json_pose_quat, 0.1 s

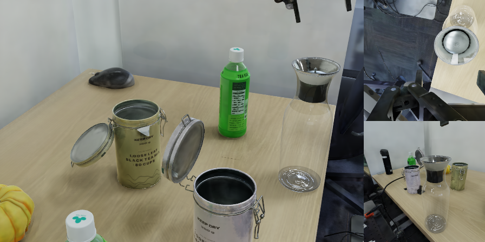R 302 -232 342, -26 -25 -93, 95 11 -29, 74. Camera 293 533 542, 27 -83 -48, -95 -31 0
{"arm": {"position": [0.302, -0.232, 0.342], "rotation": [0.017, -0.641, -0.746, 0.182], "gripper": 0.074}}

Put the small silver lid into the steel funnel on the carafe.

{"arm": {"position": [0.301, -0.227, 0.342], "rotation": [0.021, -0.638, -0.749, 0.178], "gripper": 0.087}}
